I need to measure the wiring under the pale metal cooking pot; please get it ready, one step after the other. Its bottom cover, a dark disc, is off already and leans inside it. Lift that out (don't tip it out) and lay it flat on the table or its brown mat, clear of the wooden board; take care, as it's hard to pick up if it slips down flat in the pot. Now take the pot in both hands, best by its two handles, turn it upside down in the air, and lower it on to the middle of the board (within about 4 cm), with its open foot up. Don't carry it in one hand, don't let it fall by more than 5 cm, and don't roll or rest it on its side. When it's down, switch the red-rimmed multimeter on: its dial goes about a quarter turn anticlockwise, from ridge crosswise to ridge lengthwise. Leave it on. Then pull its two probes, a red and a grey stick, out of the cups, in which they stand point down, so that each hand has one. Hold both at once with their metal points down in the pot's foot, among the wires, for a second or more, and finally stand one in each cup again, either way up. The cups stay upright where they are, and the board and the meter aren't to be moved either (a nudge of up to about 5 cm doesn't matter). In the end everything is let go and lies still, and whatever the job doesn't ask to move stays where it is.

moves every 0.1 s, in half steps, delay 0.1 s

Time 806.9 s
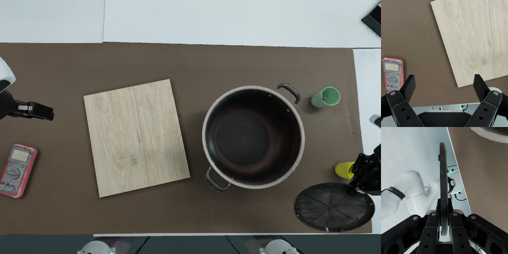C583 R607646220468563429529578556011e606585161 L398638273499600497599500489087e398584157

R519690463467504523490
R523688467465504523490
R525688467465504523490
R527674471469504521490
R525662473471504519490
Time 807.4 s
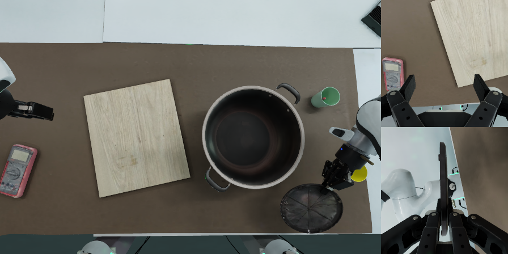C583 R611680214460541418520591536011e609592175 L398638273499600497599500489087e398584157

R519630479479502515490
R515604483486502512490
R510576490492500510490
R508558496498500508490
R508548500
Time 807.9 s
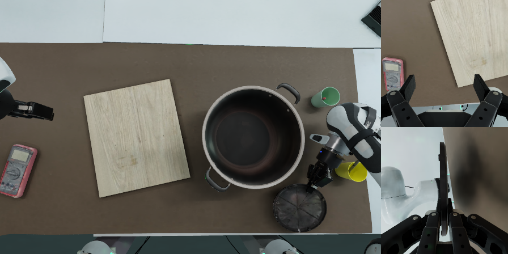C583 R613700211457529415516596525011e613602189 L398638273499600497599500489087e398584157

R506544502
R506532500
R504522500
R504516500
R504512500
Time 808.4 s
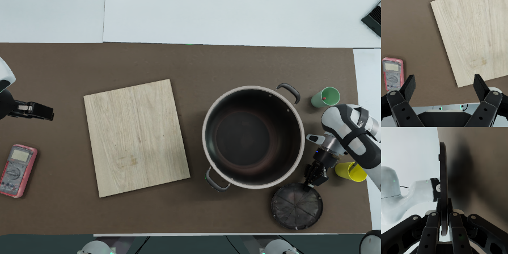C583 R613705211457529414516596525011e613605191 L398638273499600497599500489087e398584157

R504512498
R504512498
R502510498
R500508498
R498504498
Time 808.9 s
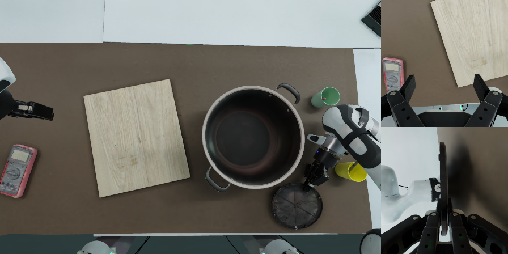C583 R614706211456529415514596526011e614605192 L398638273499600497599500489087e398584157

hold
hold
hold
hold
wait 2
R500498500500500498540 L516504493500500494467
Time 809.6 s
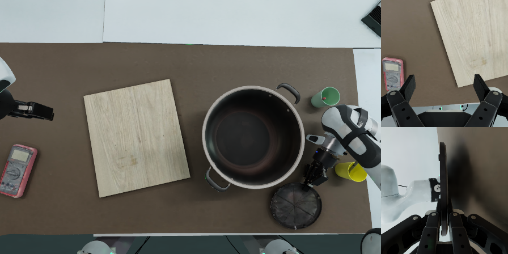C583 R614707211456529415513596526011e615606192 L398638273499600497599500489087e398584157

R500498500500500498540 L531510485500500488467
R502502504506500496540 L561518472499498474468
R504504508512500494538 L585526459499498466483
R506506512522500487525 L610532444500496456500
R507506516529500483511 L628534431502496450500
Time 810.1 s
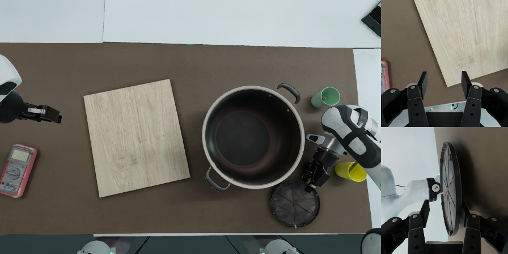C583 R615709213457533416515594529062e614605191 L409642270515599494598484490055e398583154

R513492528529500485500 L639538419502496444500
R517478535525502485500 L645540413504496442500
R520464555516506491493 L645542411504496440500
R523456573508510496493 L645544411504496440500
R507448598498526502494 L645544411504496440500
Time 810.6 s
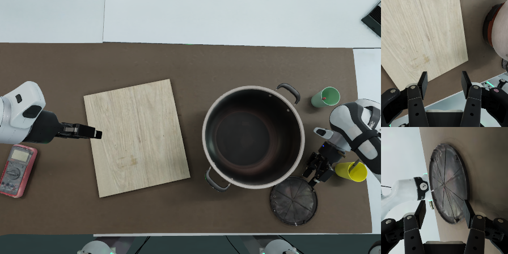C583 R619706222460548422521588544055e615602188 L438649258552585494585448493055e398581144

R490444614492540508500 L643544411502494440500
R469446639489556516500 L643544413502494440500
R461448653485564523500 L641542415502494440500
R460446664481568527500 L639542417502492440500
R460442668481568529500 L637540419502492440500
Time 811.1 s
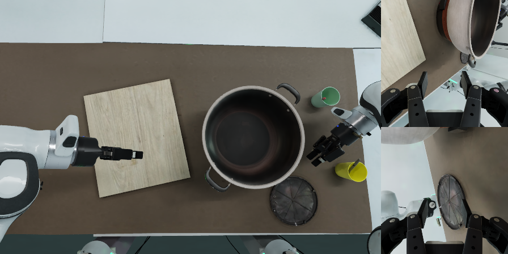C583 R614694242436543436525590535055e620608192 L465657245580560493559420496055e398581137

R460440670479566529500 L637540419502492442500
R458434668479564531500 L635540421502494442500
R456430664479562533500 L628540429502494446500
R454428662479560533500 L622542440500494450500
R457434652479556531500 L604536452500496456500
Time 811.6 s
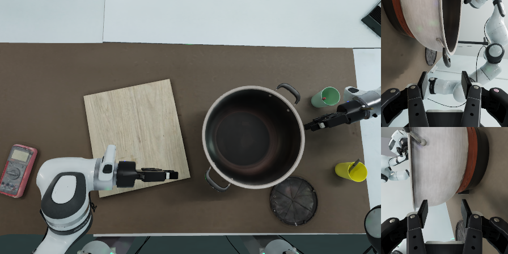C583 R605680275406520471517598514055e628619198 L494665229598520497520402499055e400581140

R459440642481552531500 L591528461501498460500
R464450619483544527500 L565518476501498470500
R470458603485538525500 L548512486501498478500
R477468577487528520500 L526502495502498486500
R482476557489522518500 L514494500502498490500
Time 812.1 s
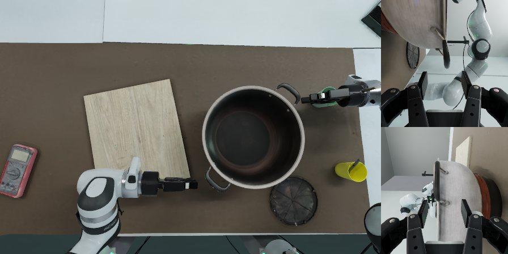C583 R600671295400507495506600504055e630621199 L507670223600504498504400500055e404582149

R487486536490516514500 L508490502502498494500
R491492524492512510500 L508490502504498494500
R495494516492508508500 L508490502504498494500
R494494514492508508500 L508490502504500496500
R494492514494506508500 L506494500
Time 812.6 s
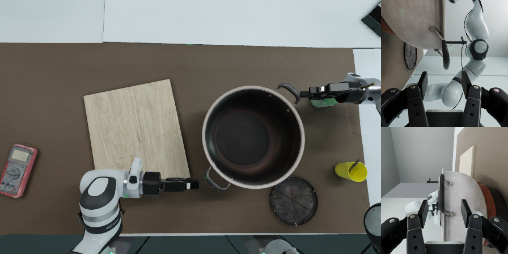C583 R598670299400503500503600502055e629621199 L507670223600501498501400500055e405582150

R492494514494506508500 L504498502
R494496510494506506500 L502498502
R496500506496504504500
hold
hold
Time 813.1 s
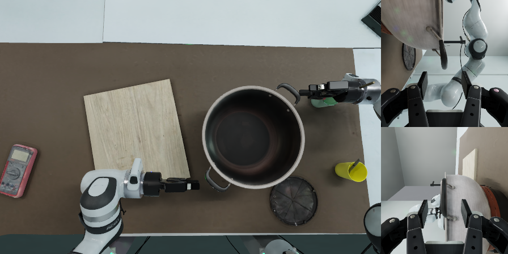C583 R597669300400500503500600499055e629621199 L508669223600500498500400499055e405582150

hold
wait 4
R480498501 L520500499
R462498501 L538500499
R440498500 L560500498
R426500499 L574504499
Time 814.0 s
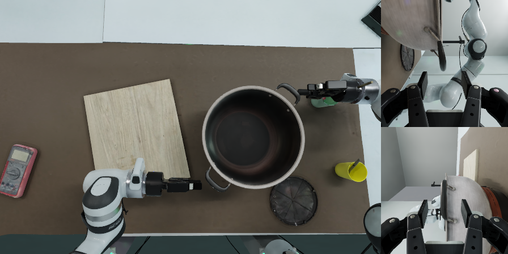C583 R595669301400499503499600499055e629621199 L511668223600499497499400499055e406583151

R428498495 L568508502
R438496492 L558510504
R462496489502500496460 L534510507500498504460
R482496489504502496460 L518508507500496504460
R496496490504502496460 L506508508500496504460
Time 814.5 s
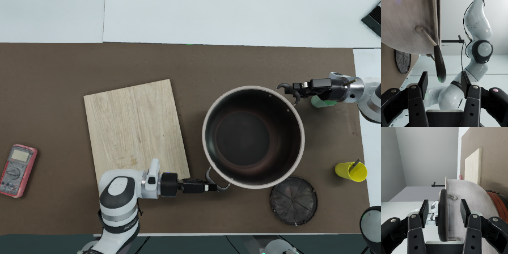C583 R584669302400499502499600497035e625618199 L522668222600498497498400499038e410584154

R500498490504502498465 L502506506500496504461
R500498490504502498481 L502504504500498504476
R500502490504500496486 L502500502500498502486
R498502490504500498486 L502500502500498502486
R498502490504500498486 L502500502500498502486
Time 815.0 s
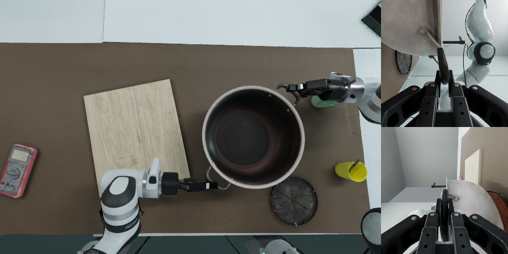C583 R584669302400499503499600498014e624617198 L522669222600499497499400500014e410584155

R498502490
R498502490
R498502490
R496502492
R496502492
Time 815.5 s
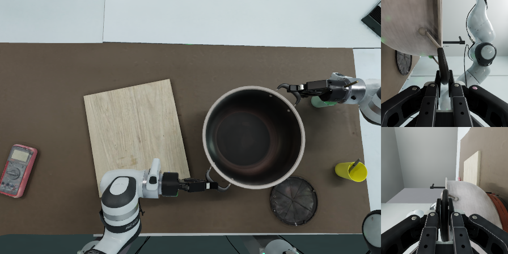C583 R585669302400500505500600500014e624616198 L522669222600499498499400500014e410584155

R494502492
R494502492 L498500504
R494502492 L498500504
R494502492 L498500504
R494502492 L498500504
R494502492 L498500504
R494502492 L498500504
R494502492 L498500504
R494502492 L498500504
R494502492 L498500504
R494502492 L498500504
R494502492 L498500504
R494488492 L498486504
R494474492 L498472504
R490446492 L492442506
R486418490 L484414507
R474394489498494502490 L464390511500498498490
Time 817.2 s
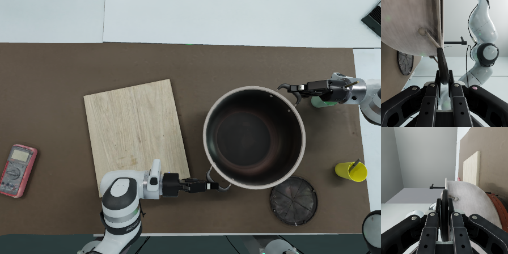C583 R585668301400500505500600500014e624615197 L522669222600502498501400499014e409583153

R461376485498492502490 L445368518
R443386482496492502490 L415378525500496494490
R429406478494490504490 L389396532498494492490
R413430473494490506490 L363420541498492492490
R403444469494488506490 L347432543498492490490
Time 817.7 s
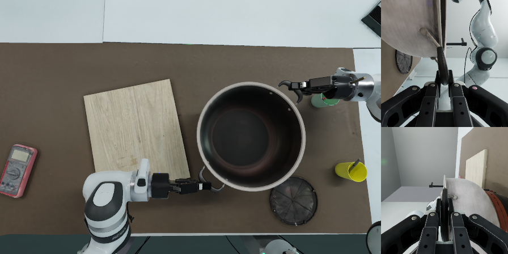C583 R579658300400503503503600502014e620610194 L513660224600505500505400498014e404581143

R395450468494488508490 L339436544498492488490
R393448466496488508490 L339436544498492488490
R391446466498488508490 L343436540498492488490
R391442464498488508490 L347434537498494488490
R391440464498488508490 L351434535498494488490
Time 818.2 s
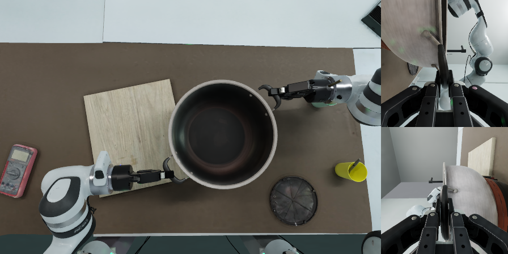C583 R562659295400503497503600499014e614606192 L485660233600506507506400498014e398581138

R391438464498490508490 L353436533498496488490
R389440466500490508490 L355438531498496488490
R389440468500492508490 L357438531498496488490
R389440472500492508490 L359440535498496488490
R389438474500492508490 L361442539498498488490
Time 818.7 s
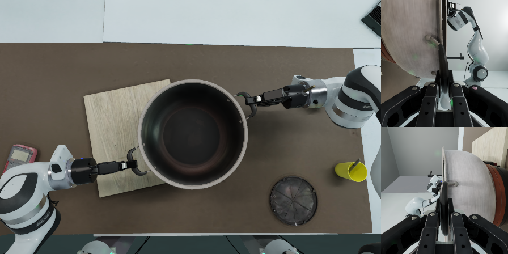C583 R541659286401503489503600499014e608602190 L454658242599505515506400498014e393581139

R389438476500494508490 L363446541498500488490
R389440478500494508490 L363452543498500488490
R389440480500494508490 L365454543498500488490
R389440480500494508490 L369456541498502488490
R395440484500496510490 L381456534498502488490
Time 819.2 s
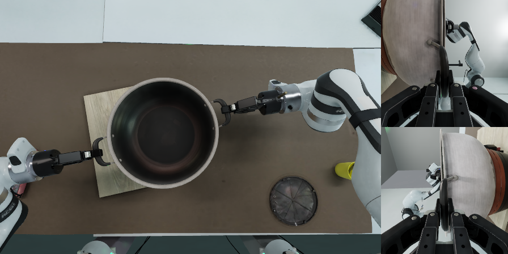C583 R521659279402504483504600499014e602600188 L428657251598505522505400498014e390582146

R403438487500496510490 L393456528498504488490
R420438493500498510490 L413456519498506488490
R432436498500498510490 L428456511498506488490
R450434506500500510490 L450454502498508488490
R462434511500502510490 L466454493498508490490
